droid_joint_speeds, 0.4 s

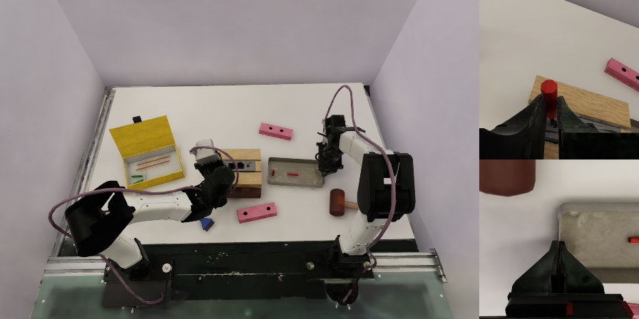R joints 1 100 62 -39 2 5, 319 -308 35, 24 -3 -97, 9 100 -1, 2. L joints -59 88 39 31 -64 -33, 315 69 159, 98 12 -14, 15 -95 27, 13. Camera -177 -4 944, 52 0 -85, -1 -100 0

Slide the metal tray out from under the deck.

[0.00, 0.00, 0.00, 0.02, -0.01, 0.01, 0.72, 0.06, -0.10, 0.02, -0.26, 0.17, 0.00, 1.00]
